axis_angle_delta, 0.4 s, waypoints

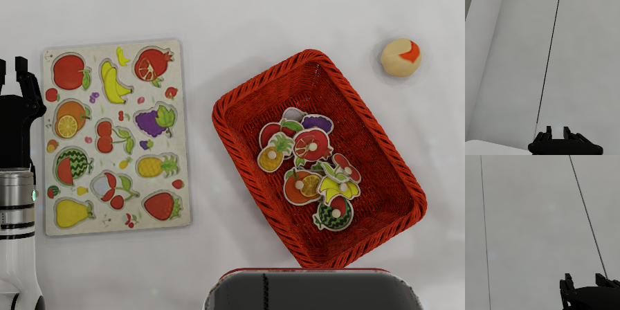R 428 -308 193, 96 14 23, 18 -97 -18, 46. L 376 349 141, 99 4 9, 2 -99 14, 24. Camera 139 39 851, 17 2 -99, 1 -100 -2

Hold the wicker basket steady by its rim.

right position: -3.5 2.2 0.3; rotation: -0.79 0.60 0.13 27.3; gripper: 4.5
left position: 3.8 -4.3 1.0; rotation: 0.08 1.00 -0.01 19.0; gripper: 2.3
